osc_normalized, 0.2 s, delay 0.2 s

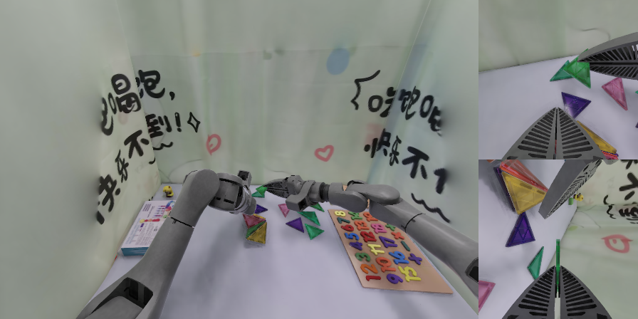R 531 -88 79, 62 69 -37, 17 35 92, 5. L 457 -6 37, 63 -19 -75, -30 -95 -1, 0. Base. Camera -120 24 584, 87 0 -50, 0 -100 0

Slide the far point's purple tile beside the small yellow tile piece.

[0.000, 0.000, 0.000, 0.000, 0.000, 0.000, 1.00, 0.010, 0.009, -0.019, 0.014, 0.024, -0.006, 1.00, 0.000, 0.000, 0.000]
